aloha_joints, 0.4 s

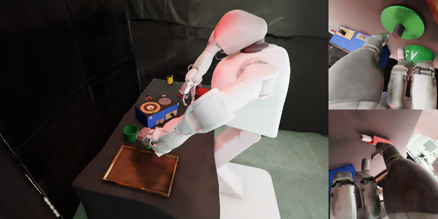R joints 107 -51 -60 101 -80 -20 19, 323 -141 50, -32 40 -86, -84 -53 7, 29, tips -45 -76 198, -43 -114 198, -24 -78 95, -3 -79 90, 15 -86 80. L joints 96 -59 -49 84 -63 -26 13, 465 274 53, 8 -50 -86, 99 11 3, 30, tips -47 76 196, -46 114 195, -26 77 97, -6 79 92, 12 85 81. Camera 159 968 784, 24 -78 -58, -95 -30 0
[1.670, -1.028, -0.861, 1.460, -1.097, -0.459, 0.233, 0.31, -0.047, 0.076, 0.196, -0.046, 0.114, 0.195, -0.026, 0.077, 0.097, -0.006, 0.079, 0.092, 0.012, 0.085, 0.081, 1.874, -0.897, -1.051, 1.756, -1.395, -0.345, 0.339, 0.31, -0.045, -0.076, 0.198, -0.043, -0.114, 0.198, -0.024, -0.078, 0.095, -0.003, -0.079, 0.090, 0.015, -0.086, 0.080]

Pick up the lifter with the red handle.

[1.670, -1.028, -0.861, 1.460, -1.097, -0.459, 0.233, 0.34, -0.046, 0.077, 0.195, -0.046, 0.113, 0.195, -0.026, 0.077, 0.097, -0.006, 0.079, 0.092, 0.012, 0.085, 0.081, 1.860, -0.889, -1.054, 1.756, -1.407, -0.362, 0.330, 0.21, -0.043, -0.078, 0.197, -0.042, -0.111, 0.197, -0.024, -0.078, 0.095, -0.003, -0.079, 0.090, 0.015, -0.086, 0.080]
